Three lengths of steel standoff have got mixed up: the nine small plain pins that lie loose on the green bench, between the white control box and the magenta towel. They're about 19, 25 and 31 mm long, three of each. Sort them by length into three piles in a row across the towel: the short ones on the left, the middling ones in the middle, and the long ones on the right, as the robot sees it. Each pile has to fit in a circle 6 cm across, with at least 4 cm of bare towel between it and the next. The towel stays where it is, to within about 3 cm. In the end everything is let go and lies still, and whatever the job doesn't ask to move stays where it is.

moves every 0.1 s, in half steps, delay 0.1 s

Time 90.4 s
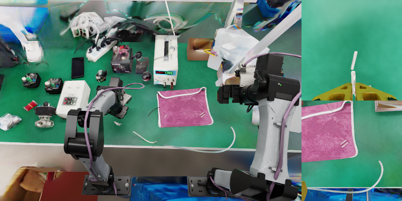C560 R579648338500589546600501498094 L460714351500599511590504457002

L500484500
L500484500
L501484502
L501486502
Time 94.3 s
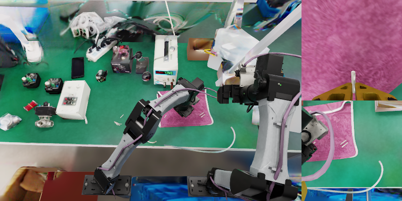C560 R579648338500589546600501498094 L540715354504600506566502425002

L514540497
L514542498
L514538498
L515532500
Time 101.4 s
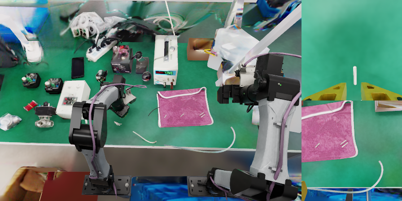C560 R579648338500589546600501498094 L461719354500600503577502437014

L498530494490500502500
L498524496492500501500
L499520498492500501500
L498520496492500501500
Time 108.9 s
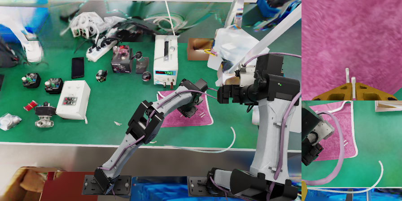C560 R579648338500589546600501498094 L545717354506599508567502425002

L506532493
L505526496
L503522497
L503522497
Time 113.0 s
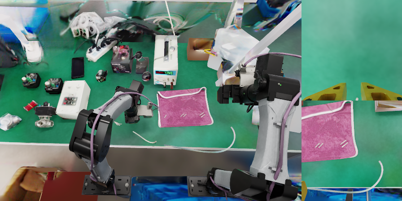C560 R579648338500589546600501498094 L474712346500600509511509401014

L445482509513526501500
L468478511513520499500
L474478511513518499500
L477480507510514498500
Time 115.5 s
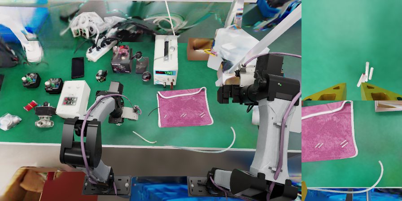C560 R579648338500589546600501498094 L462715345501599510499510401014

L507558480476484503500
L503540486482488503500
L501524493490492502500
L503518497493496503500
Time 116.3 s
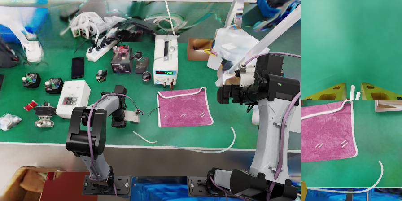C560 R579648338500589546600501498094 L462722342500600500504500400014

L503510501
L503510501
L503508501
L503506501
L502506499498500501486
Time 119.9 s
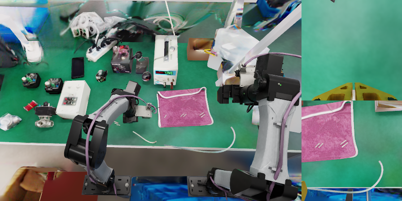C560 R579648338500589546600501498094 L481710346506599515509515401002

L593496516498476484499
L593496516498476484499
L596496517498476484499
L598498518500476483499
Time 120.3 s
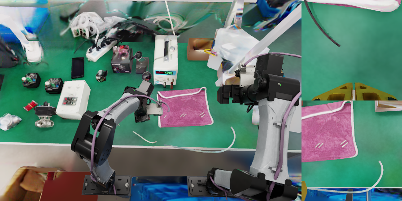C560 R579648338500589546600501498094 L495709347511598515517513402002

L599498520500476483499
L599498520500476483499
L602496523501478482499
L603496525501478482499
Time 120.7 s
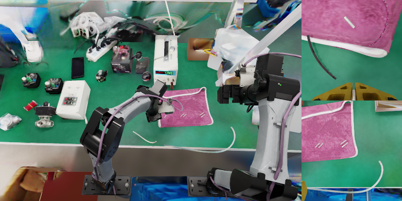C560 R579648338500589546600501498094 L511708348516597516527511404002

L603498525501478482499
L605500524501478482499
L604502523502478484499
L604502523501478482499
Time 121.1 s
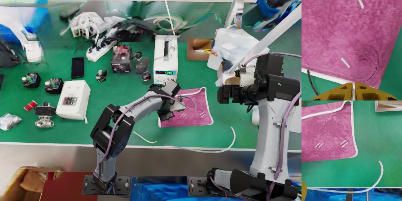C560 R579648338500589546600501498094 L525708349521596517534509406002

L604502523501478482499
L603504525501478482499
L605504524503478481499
L607506524504478483499
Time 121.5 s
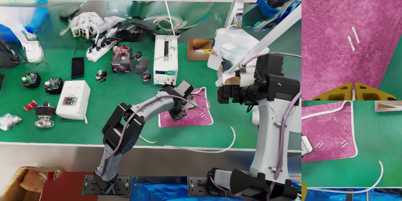C560 R579648338500589546600501498094 L540707350526595519542506409002

L606510522504478483499
L605510524504478483499
L601514526502478484499
L599518527502478484499
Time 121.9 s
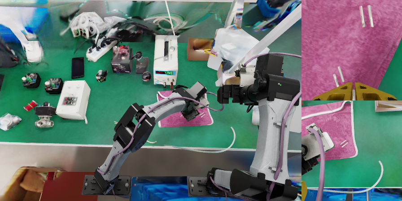C560 R579648338500589546600501498094 L555708351532593520548503413002

L595522526503478486499
L584526520504482490499
L568526518503484492499
L554528517504486494499
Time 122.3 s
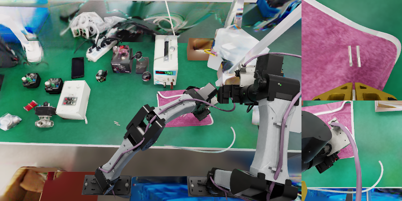C560 R579648338500589546600501498094 L566710352535591522553500415002

L544528519502488495499
L535528518503490497499
L532528515503492497499
L527526513504492498499
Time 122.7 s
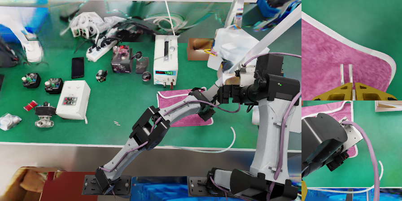C560 R579648338500589546600501498094 L571712353536590523556499417002

L526526511504494498499
L524528512504494498499
L520532513504494498499
L520532513504496500499
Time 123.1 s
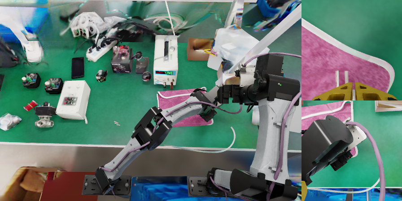C560 R579648338500589546600501498094 L573714353536590523557499418002

L519526514506496498499
L519518514506496498499
L516514513506496498499
L516514513506496498499
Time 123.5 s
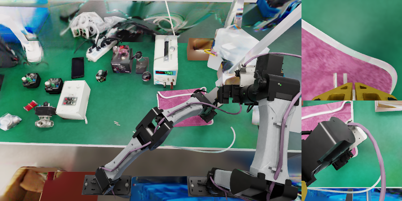C560 R579648338500589546600501498094 L573716353535591523557499418002

L516512513506496498499
L516512513506496498499
L513512512506496498514
L510508509504498498509
L507502506503498497505
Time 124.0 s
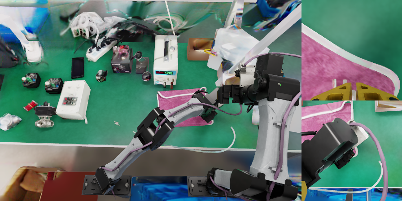C560 R579648338500589546600501498094 L575718354535590525558500419012

L504496505
L503496503
hold
L497500497
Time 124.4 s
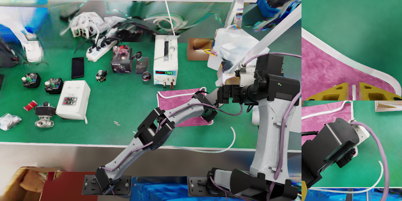C560 R579648338500589546600501498094 L576718355536589527559500419010

L497500497
L495500498
L495500498
L495500498
L497496499
L500494500
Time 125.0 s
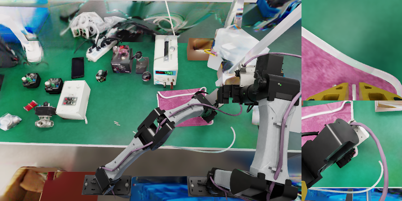C560 R579648338500589546600501498094 L575719355536590526559500419010

L500492500
L500492500
L500492500
L500492500
L500494500
L500492500
L500494500
L498480501
L496466500
L478444498501504502500
L464426497502506504500
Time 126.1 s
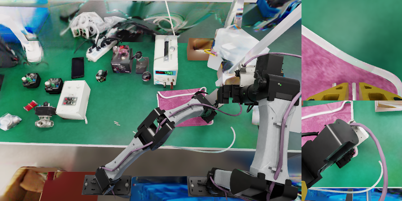C560 R579648338500589546600501498094 L574718354535590526559500419010

L442422495502510506505
L423434497502514510505
L408458496499518513500
L403476496498520516500
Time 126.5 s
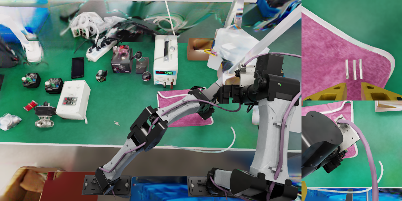C560 R579648338500589546600501498094 L565705354535590526555503417014

L404490492499522518500
L406494486499524518500
L409494487500526517500
L411494489502526514500
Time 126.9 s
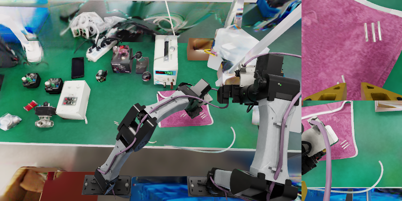C560 R579648338500589546600501498094 L550704352529593523548507413014

L410496491502526514500
L410498491501526513500
L410500491501526513500
L410502491499526513500
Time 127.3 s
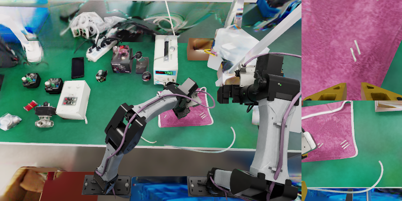C560 R579648338500589546600501498094 L534704351524595521539510409014

L413504492501528513500
L412506490499528513500
L410510487500528515500
L413510488500528515500
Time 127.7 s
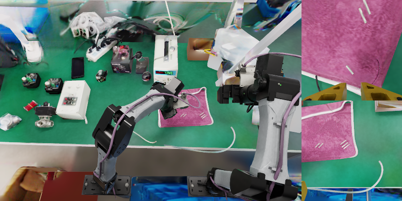C560 R579648338500589546600501498094 L520704350520596519529513405014

L412510486500528515500
L411512489500528515500
L409512489500526515500
L407514490498526516500
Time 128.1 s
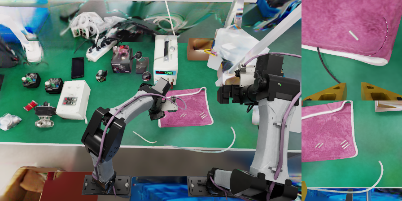C560 R579648338500589546600501498094 L506706349515597518519514403014

L407514490498526516500
L407514488499528518500
L406516486499528518500
L408516486499528518500
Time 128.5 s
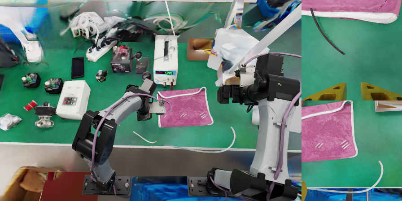C560 R579648338500589546600501498094 L489708347509598516508516402014

L409514487498528516500
L409514489498528516500
L415514491500528515500
L425512491499524513500
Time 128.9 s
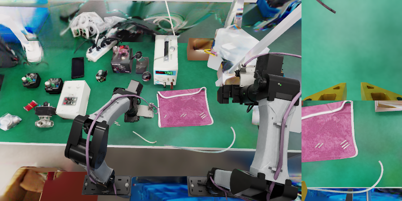C560 R579648338500589546600501498094 L475709346504599516498516401014

L439512492498522512500
L463508493499518507500
L469508493498514505500
L471506492497512503500
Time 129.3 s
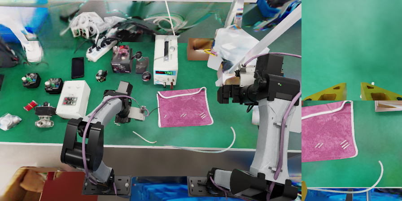C560 R579648338500589546600501498094 L469710346502599517492517402014

L469506493497508503500
L474506493497506503500
L479508491494506502500
L479508491494506502500
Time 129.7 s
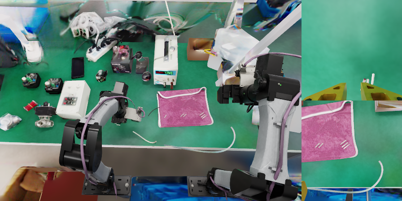C560 R579648338500589546600501498094 L465710346502598517490517402014

L477508492494506502500
L478508489494506502500
L485506491494506502500
L492506490496504502500
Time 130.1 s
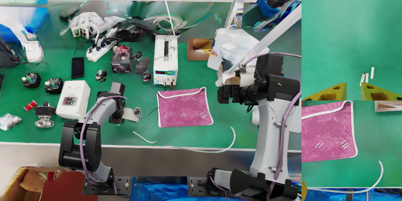C560 R579648338500589546600501498094 L462711346501599517488517402014

L494504491496504500500
L496504491
L496504491494502500500
L497504493494502500500
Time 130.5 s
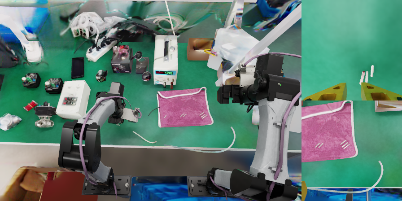C560 R579648338500589546600501498094 L462711346501598517488517402014

L497504493
L499504492
L500504494
L500504496
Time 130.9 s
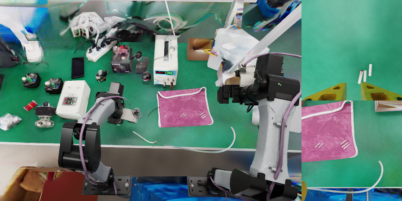C560 R579648338500589546600501498094 L461711345501599516487516402014

hold
hold
hold
hold
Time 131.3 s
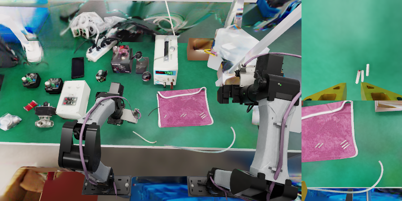C560 R579648338500589546600501498094 L461711344500599515487515402014

hold
hold
L502498504
L502498504
hold
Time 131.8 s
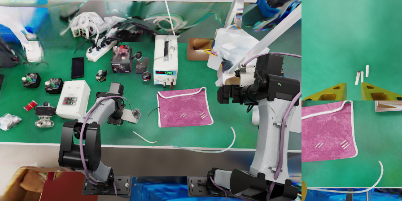C560 R579648338500589546600501498094 L461711345501599515487515402014

hold
hold
L496520495494500500500
L494540490486500502500
L491558482477502503500
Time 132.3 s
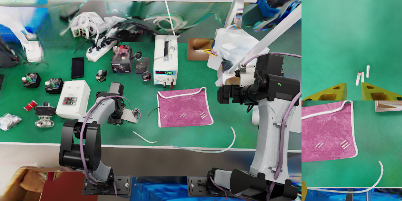C560 R579648338500589546600501498094 L461715344500600510487510401014

L494562479476502503500
L495546483482502503500
L498530490489502500500
L498514496
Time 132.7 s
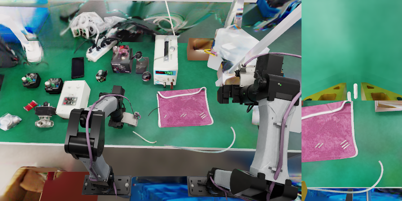C560 R579648338500589546600501498094 L460722341499600500487500401014

L499510498498502501500
L501506497
L501506497
L499506498
L499506498
L499506498
L499506498
L499506498
L499506498
L498506496498500501486
